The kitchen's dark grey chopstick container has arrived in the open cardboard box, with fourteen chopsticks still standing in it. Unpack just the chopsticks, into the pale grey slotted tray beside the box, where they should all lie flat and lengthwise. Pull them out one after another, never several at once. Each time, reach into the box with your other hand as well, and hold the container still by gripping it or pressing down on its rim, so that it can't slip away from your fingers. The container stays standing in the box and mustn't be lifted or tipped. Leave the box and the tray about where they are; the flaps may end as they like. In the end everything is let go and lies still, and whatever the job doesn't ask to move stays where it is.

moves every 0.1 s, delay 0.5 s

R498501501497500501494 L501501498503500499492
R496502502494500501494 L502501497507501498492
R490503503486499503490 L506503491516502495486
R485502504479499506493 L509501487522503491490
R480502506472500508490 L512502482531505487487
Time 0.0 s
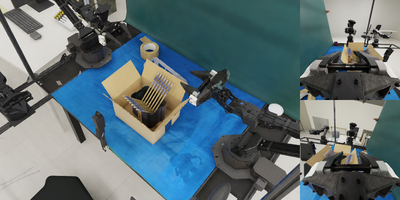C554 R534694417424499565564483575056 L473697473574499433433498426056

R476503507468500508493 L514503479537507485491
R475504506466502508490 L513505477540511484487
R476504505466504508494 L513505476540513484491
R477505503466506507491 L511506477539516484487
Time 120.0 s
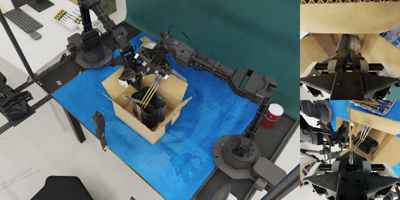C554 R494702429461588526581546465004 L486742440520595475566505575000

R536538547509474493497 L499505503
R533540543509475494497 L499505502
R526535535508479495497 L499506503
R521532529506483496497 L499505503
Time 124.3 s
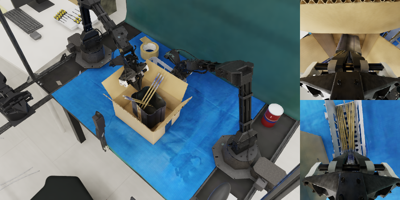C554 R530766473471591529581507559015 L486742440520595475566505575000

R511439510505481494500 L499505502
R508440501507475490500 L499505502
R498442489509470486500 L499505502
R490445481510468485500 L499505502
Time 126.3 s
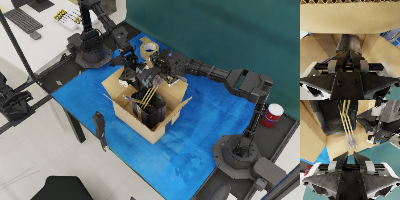C554 R514718442500591542442466574015 L486742440520595475566505575000

R502513508 L499505502
R504508506 L499505502
R505505505 L499505502
R504504504 L499505503
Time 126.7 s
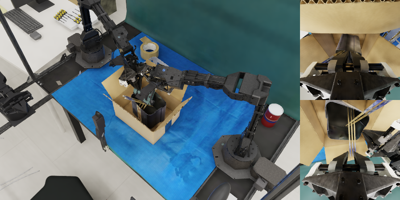C554 R508724435499586550420469551015 L486742440520595475566505575000

R504504504 L499505502
R504503505 L499505503
R503502503 L499505503
R503501502 L499505502
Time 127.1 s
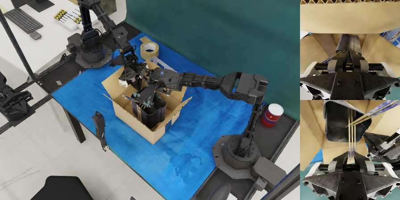C554 R507728436499586551417470548015 L486742440520595475566505575000

L499505503
L499505503
L499505502
L499505503
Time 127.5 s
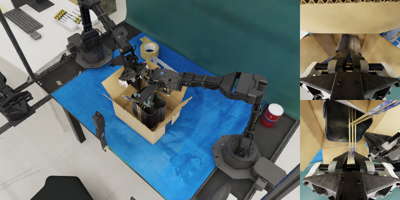C554 R507729437500586551417471548015 L486742440520595475566505575000

L499505503
R501506503 L499505502
R502513505 L499505503
R503517508 L499505502
R503518509 L499505502
R502515508 L499505502
R502513506 L499505502
R501507503 L499505502
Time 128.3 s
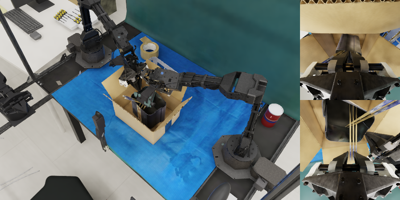C554 R508730437501586551417472548015 L486742440520595475566505575000

R500503501 L499505503
L499505503
L499505502
L499505503
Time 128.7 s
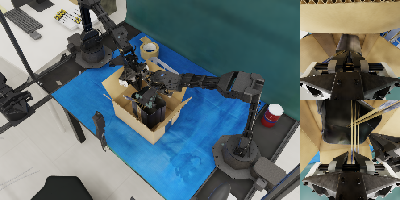C554 R509736440501586551417472548015 L486742440520595475566505575000

L499505503
L499505502
L499506503
L499505503
L498506502
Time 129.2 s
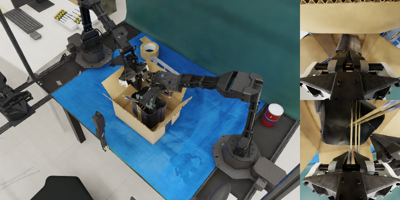C554 R509737441501586551417472548015 L486742440520595475566505575000

L499505502
L499505502
L499505503
R500499500500501500485 L499505503
R500499500500501500485 L498506502
R500500500500500500495 L499505502
L499506503
L499505503
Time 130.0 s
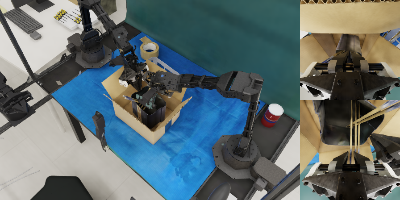C554 R509737441501586551417472549015 L486742440520595475566505575000

L499505503
R502493502 L499505503
R505486504 L499505503
R510471508 L499505503
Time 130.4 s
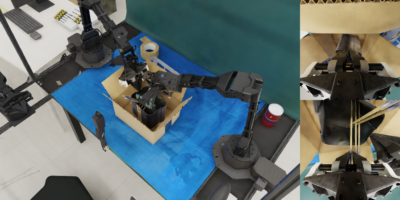C554 R509737441501586551418472549004 L486742440520595475566505575000

R515458512 L499505502
R520447514500502503497 L499505503
R523443512499502503497 L499505503
R529445511496507508497 L499505502
R534449510493511512497 L499505502
R539458512490519518497 L499505502
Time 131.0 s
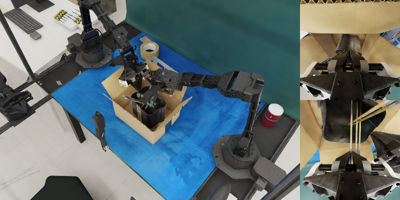C554 R512734442502587550416474548004 L486742440520595475566505575000

R540464513487524523497 L499505503
R538470513486526525497 L499505502
R536473513486527526497 L499505503
R531477513486528526497 L499505502
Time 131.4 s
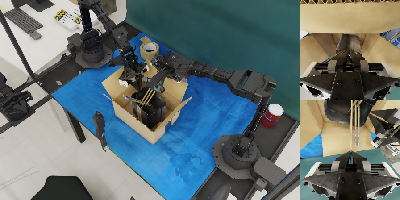C554 R519720445502588548418474551004 L486742440520595475566505575000

R527479514487529526497 L499505503
R515489516487529523497 L499505502
R506498517488530521497 L499505503
R492515519487531517497 L499505502
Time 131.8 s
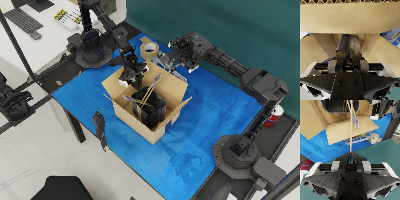C554 R533709450492594534441468574004 L486742440520595475566505575000

R483528522487532515497 L499505502
R477536523486532513497 L499505502
R475540524486532511497 L499505502
R475541523486532510497 L499505502
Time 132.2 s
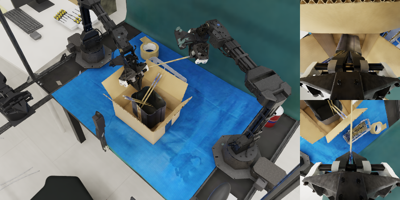C554 R545704456475594524487472595004 L486742440520595475566505575000

R474540522487531510497 L499505502
R474532518490525509497 L499505502
R476526515492520508497 L499505502
R482515511495514506497 L499505502
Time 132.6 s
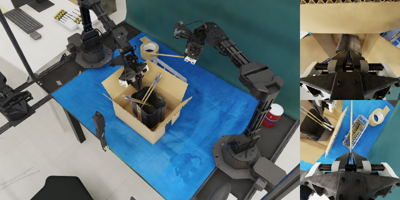C554 R540715464468593520530490595004 L486742440520595475566505575000

R485508507497509504497 L499505503
R490501504500504503497 L499505503
R491496501 L499506503
R492495500 L499505502
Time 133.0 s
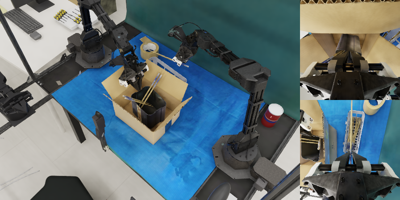C554 R534730471466593517563509577004 L486742440520595475566505575000

R493495499 L499505502
R494496499 L499505502
R494496499 L499505502
R494495499 L499505503
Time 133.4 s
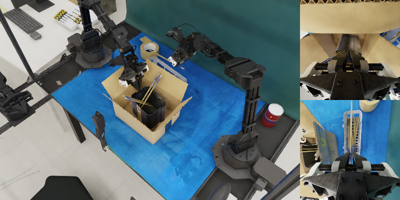C554 R531735473466592517571514569004 L486742440520595475566505575000

R496496500 L499505502
R499496501 L499505502
R500497501 L499505503
R500498500 L499505503
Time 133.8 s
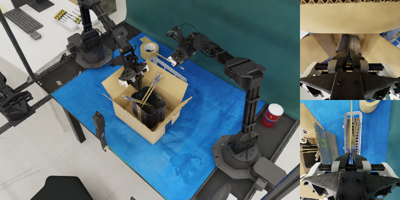C554 R531734473465592518571514569004 L486742440520595475566505575000

R500498500 L499505502
R500498500 L499505503
R501498500 L499505503
R501498500 L499505503
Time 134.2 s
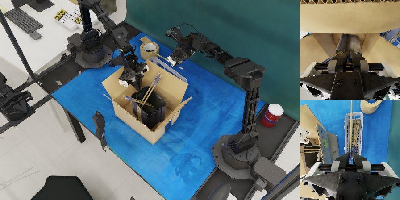C554 R529734473464592518571514569004 L486742440520595475566505575000

L499505503
L499505502
L499505503
L499505503
L499505502
L498506502
L499505502
L499505503
R501507499499500499497 L499505503
R501515498498499498497 L499505503
R503533496496498496497 L499505503
R504551492493497494497 L499505503
R502562492492498493497 L499505502
R499562492493498493497 L499505502
R497556492498498495497 L499505503
R496550492502498498497 L499505503
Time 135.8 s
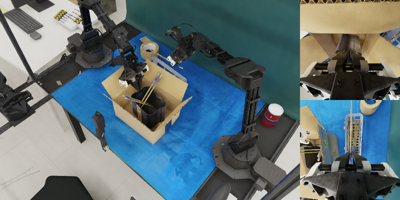C554 R530734473464592518571514569004 L486742440520595475566505575000

R497542495505498501497 L499505502
R498540494506499503497 L499506503
R498532495506499503497 L499505502
R499527494504500502497 L499505502
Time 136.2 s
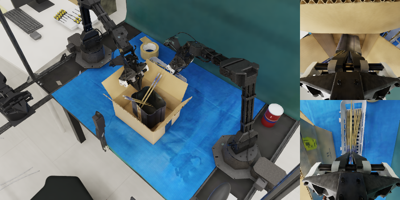C554 R530750472469594513571513569004 L486742440520595475566505575000

R499520494500500500514 L499505503
R500516494498499499513 L499505503
R500514493498499499509 L499505502
R500513493 L499506503
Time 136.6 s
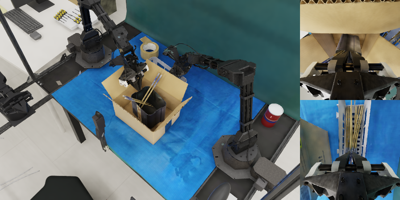C554 R529761472467592521569508572004 L486742440520595475566505575000

R500513493497499498500 L499505502
R500512493497499498500 L499505502
R500503495 L499505502
R501492497 L499505503
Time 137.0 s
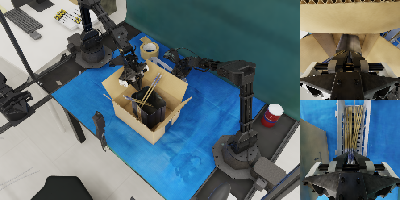C554 R529763472465590525569507572015 L486742440520595475566505575000

R502472501 L499505503
R503453505 L499505503
R506440513500503504500 L498506502
R510439517497506506500 L499505503
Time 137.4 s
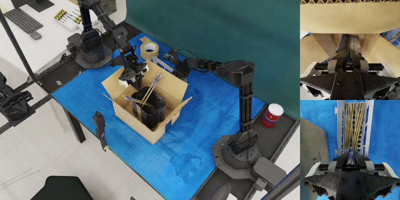C554 R529765471465591524569507572015 L486742440520595475566505575000

R508439511492516508500 L499505503
R504437502489524509500 L499505503
R493437490487528510500 L499505503
R486439483487529510500 L499505503
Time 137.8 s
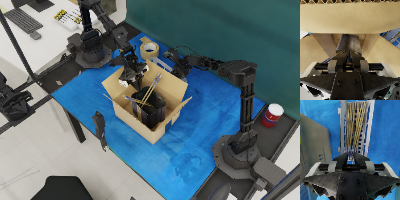C554 R529759469467592520568509572015 L486742440520595475566505575000

R480444477487530510500 L499505503
R476446473488529509500 L499505502
R475452470488529509500 L499505503
R474456469488529509500 L499505503
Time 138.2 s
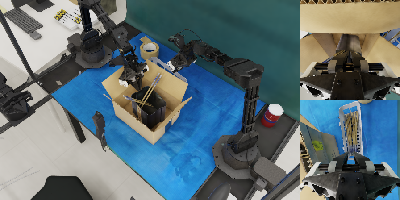C554 R531741470463592515581524554015 L486742440520595475566505575000

R472467466487530509500 L499505503
R471476464487530509500 L499505502
R469488460487530509500 L499505502
R469496459487529509500 L499505502
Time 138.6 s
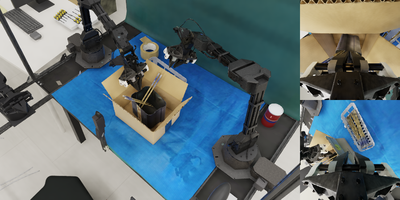C554 R525727463460591513591538517015 L486742440520595475566505575000

R469501459487529509500 L499505502
R469503459487529508500 L499505502
R468505459487530508500 L499505502
R467507459487530509500 L499505502
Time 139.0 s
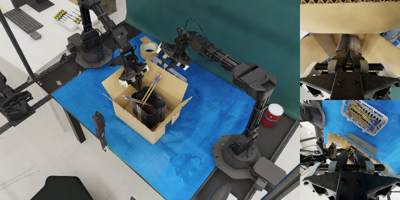C554 R514716449455588514582547468015 L486742440520595475566505575000

R467511464489526508500 L499505503
R468515469490524507500 L499505502
R471521481493517505500 L499505503
R474530490495511502500 L499505503
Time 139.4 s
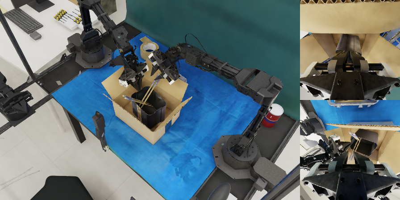C554 R503717436452586515561546435015 L486742440520595475566505575000

R482527500498505500500 L499505503
R489522504 L499505503
R495513504 L499505503
R497507503 L499505503
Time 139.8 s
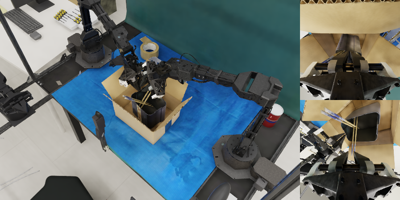C554 R489720421448583520524537410015 L486742440520595475566505575000

R499504502 L499505503
R499504501 L498506502
R499502501 L499506503
R499502501 L499505502
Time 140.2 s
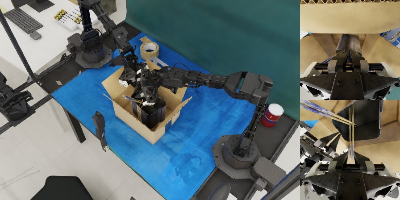C554 R483727420448583520518534408015 L486742440520595475566505575000

R500502501 L499505503
L499505502
L499505503
L499505503
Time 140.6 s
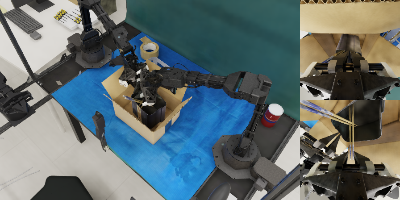C554 R483728420448583520518534408015 L486742440520595475566505575000

L498506502
L499505503
L499505503
R496506500 L499505503
R493512499 L499505503
R491517497 L499505502
R490518496 L499505503
R493517496 L499505502
R495515497 L499505503
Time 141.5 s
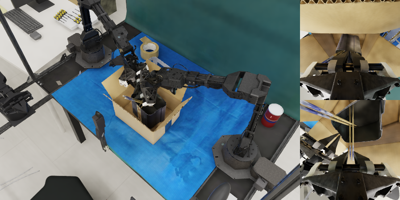C554 R483729421449583521518534408015 L486742440520595475566505575000

R499510498 L499505503
R501506499 L499505503
R502504499 L499505503
R502503499 L499505503
